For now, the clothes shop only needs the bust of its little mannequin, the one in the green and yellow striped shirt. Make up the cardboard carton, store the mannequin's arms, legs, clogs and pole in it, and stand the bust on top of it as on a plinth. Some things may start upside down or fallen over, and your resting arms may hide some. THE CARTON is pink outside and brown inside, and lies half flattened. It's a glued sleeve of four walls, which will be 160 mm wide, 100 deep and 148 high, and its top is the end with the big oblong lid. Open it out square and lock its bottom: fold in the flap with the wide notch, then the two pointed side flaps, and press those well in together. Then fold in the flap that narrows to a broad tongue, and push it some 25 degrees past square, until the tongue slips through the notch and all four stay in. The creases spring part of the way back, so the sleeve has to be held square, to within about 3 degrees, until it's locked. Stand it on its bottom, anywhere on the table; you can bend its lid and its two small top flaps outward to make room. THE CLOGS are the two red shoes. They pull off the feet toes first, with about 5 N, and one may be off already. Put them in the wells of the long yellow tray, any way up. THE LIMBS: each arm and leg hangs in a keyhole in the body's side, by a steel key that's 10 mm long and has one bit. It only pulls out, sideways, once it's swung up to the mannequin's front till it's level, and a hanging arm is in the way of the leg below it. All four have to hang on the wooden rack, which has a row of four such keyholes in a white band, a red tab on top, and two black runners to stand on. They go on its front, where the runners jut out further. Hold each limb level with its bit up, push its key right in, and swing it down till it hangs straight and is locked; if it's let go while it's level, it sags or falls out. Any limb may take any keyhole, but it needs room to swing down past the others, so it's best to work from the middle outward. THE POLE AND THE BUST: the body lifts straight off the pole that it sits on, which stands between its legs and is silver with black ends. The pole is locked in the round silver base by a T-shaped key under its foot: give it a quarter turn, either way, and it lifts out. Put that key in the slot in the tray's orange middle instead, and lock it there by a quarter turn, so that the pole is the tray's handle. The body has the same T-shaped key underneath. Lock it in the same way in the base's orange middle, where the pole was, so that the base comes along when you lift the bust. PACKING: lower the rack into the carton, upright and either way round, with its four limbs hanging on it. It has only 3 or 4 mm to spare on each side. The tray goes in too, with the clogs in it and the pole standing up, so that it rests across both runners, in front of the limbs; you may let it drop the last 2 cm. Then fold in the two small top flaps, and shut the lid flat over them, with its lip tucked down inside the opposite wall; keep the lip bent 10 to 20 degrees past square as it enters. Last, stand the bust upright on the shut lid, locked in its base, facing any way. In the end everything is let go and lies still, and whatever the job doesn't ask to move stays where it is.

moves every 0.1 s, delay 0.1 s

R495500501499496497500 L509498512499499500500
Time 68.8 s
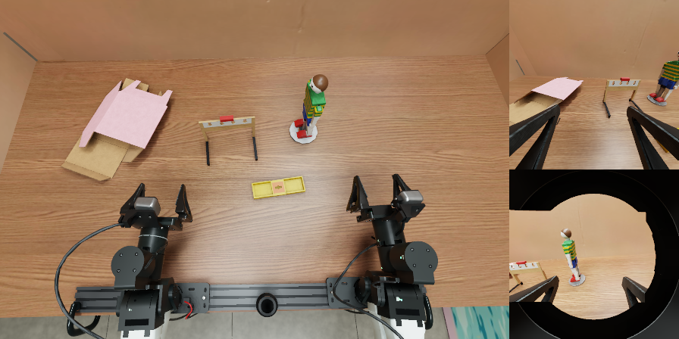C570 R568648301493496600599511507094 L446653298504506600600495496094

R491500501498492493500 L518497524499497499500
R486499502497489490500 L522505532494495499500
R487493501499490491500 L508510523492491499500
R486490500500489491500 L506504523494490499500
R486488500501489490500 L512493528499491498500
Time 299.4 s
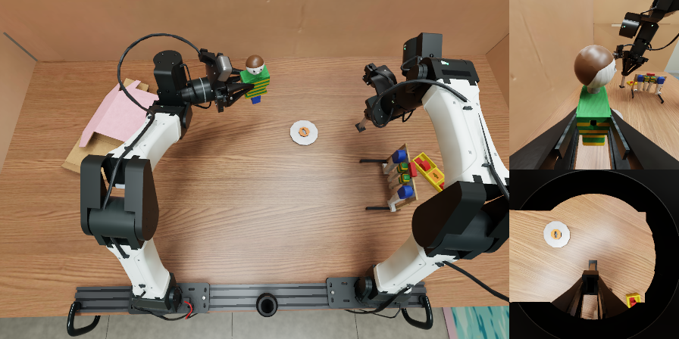C570 R577656345489595529592498540020 L501642359595509531531503405034

R528495503502495501500 L533534494493497501490
R536501501500495501500 L537537493493496501490
R526503503500495501500 L530531493493497501490
R526502504500494500500 L529531493493496501490
R528504502499494501500 L529530494495495501490
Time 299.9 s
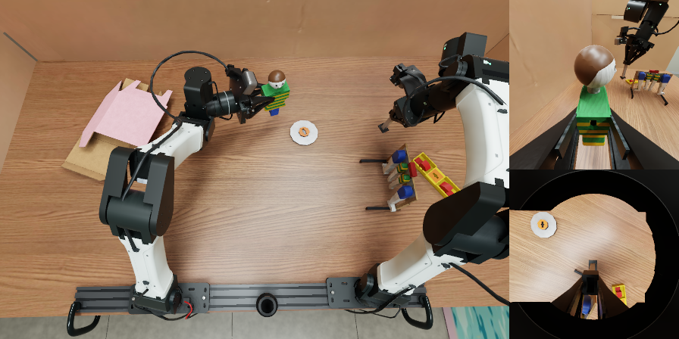C570 R590653342489595530591497542020 L512651358594511532532501405034

R535503500499495501500 L535534492494496501490
R527505502500496501500 L528530492493497501490
R526506502500495501500 L526528492494496501490
R529506499499494501500 L527525493496495501490
R535506497499493501500 L533527492496495501490
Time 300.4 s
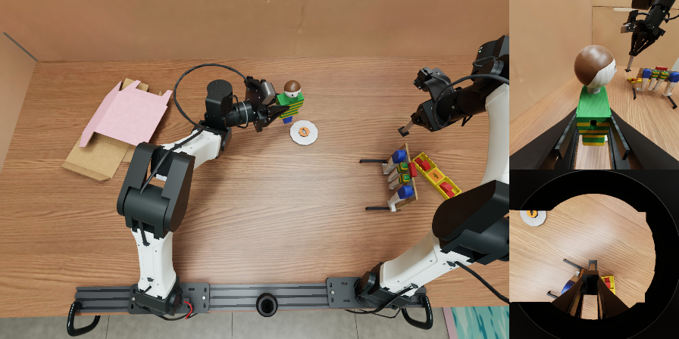C570 R603651338489595529590497544020 L523658356593511535535500406034

R528507500500495501500 L526526491495496501490
R525510498500494501500 L523518494497495500490
R527511494500493502500 L521508497500494499490
R531512490499492502500 L525505497501493499490
R526512495500494502500 L521506496499495500490
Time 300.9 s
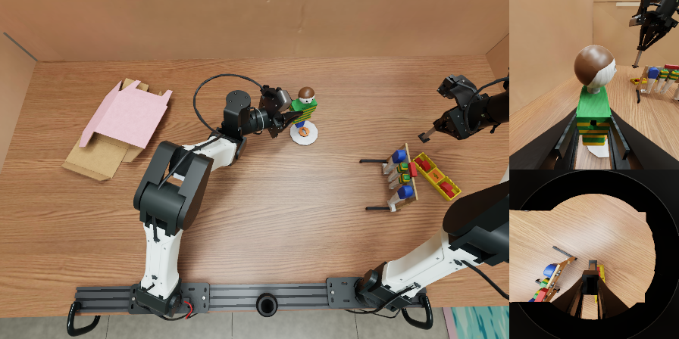C570 R617651331489595528588497547020 L532663355592511538538501408034

R521514492501493501500 L513505497499496500490
R520516486501493501500 L506502500499497500490
R520519479500492501500 L504501500
R516513484501494500500 L504501499
R510512489502494500500 L504501499
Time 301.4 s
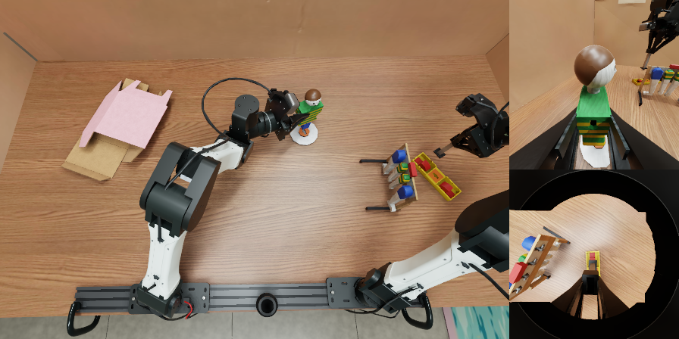C570 R627657322487596525586498551020 L535664355591511540541501409034

R506513491502494501500 L505501498
R504515491501495502500 L504501497
R504512495501496502500 L503501498
R503509497501497501500
R503509499502497501500
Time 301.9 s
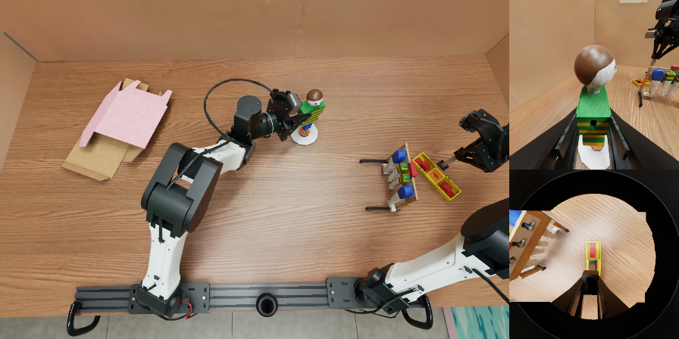C570 R629662318486596524584499554020 L536664354591511541541500409034

R503509497501497502500
R503508497501498502500
R502508499
R501509499
R502508499501498502500
